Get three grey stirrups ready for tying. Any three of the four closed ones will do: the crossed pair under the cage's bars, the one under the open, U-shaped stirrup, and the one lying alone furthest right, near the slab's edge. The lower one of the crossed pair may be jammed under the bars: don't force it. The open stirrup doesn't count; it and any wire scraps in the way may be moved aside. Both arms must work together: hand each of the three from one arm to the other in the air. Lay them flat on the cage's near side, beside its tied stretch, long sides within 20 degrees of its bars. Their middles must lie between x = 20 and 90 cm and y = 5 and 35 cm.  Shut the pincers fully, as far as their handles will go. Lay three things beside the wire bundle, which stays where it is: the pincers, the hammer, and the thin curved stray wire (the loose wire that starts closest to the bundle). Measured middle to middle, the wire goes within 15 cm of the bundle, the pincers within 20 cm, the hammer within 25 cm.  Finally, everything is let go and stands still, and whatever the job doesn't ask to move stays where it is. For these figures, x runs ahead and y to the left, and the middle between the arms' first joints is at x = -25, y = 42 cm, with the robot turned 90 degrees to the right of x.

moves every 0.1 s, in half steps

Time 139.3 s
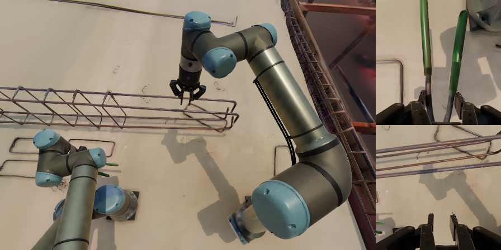C559 R496649364490599488598508484028 L368727320499600500489500401047

L452488415500444500490
L465490425501450502490
L473492434501458502490
L481494446500466500490
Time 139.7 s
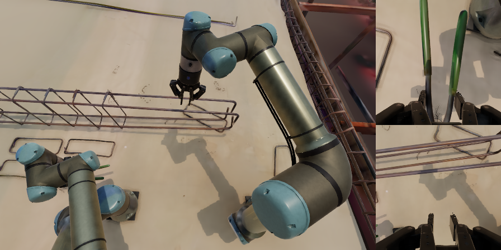C559 R496649364490599488598508484028 L361725307499600500520501402047

L488498458499476498490
L494498477500486500490
L498500491
L499500496
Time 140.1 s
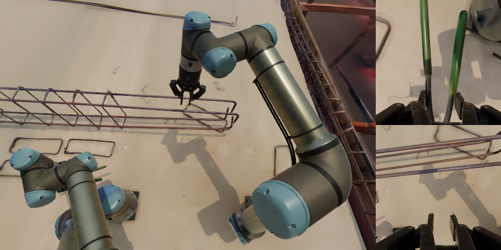C559 R496649364490599488598508484028 L360724303499600500528501404047

hold
hold
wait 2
L495508494500496500490
L480522483500484500490
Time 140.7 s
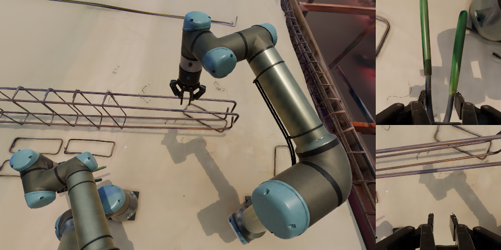C559 R496649364490599488598508484028 L360725302499600500529501404047

L459540464500468500490
L447558440499454498490
L446570420499446498490
L454574408500444500490
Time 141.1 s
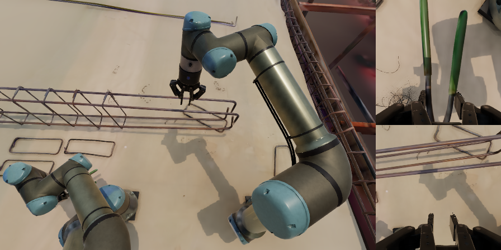C559 R496649364490599488598508484028 L350736291499600500556500417047

L466568406500448500490
L479556416500458500490
L491536442500472500490
L498516473500488500490
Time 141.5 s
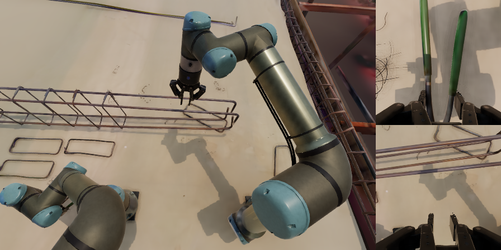C559 R496649364490599488598508484028 L347745277499600499574501433047

L499504493
hold
hold
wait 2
L498506501
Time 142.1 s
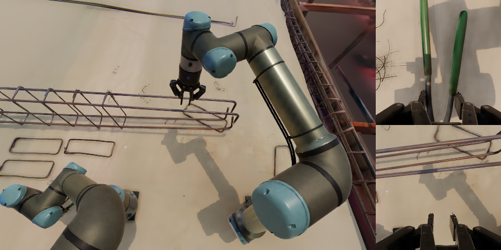C559 R496649364490599488598508484028 L347745277499600499575500433047

L498512501
L500516500
L503516500
L503514500
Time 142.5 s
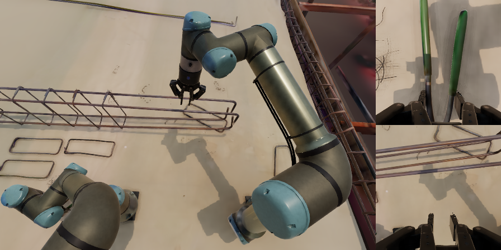C559 R496649364490599488598508484028 L346747277499600500575501433047

L503514500
L502512499
L502512499
L502510499
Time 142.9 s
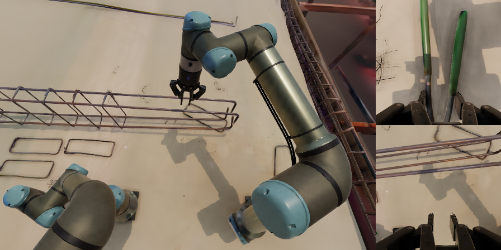C559 R496649364490599488598508484028 L346749277499600500575501433047

L503510500
L503508500
L502508499
L502506499
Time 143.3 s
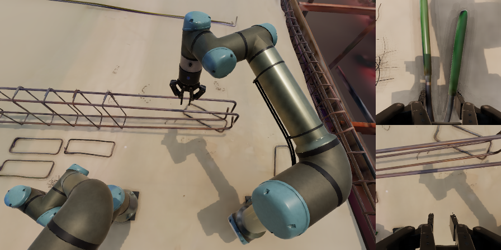C559 R496649364490599488598508484028 L346751277499600500575501433047

L502508499
L503506500
L503508500
L503506500
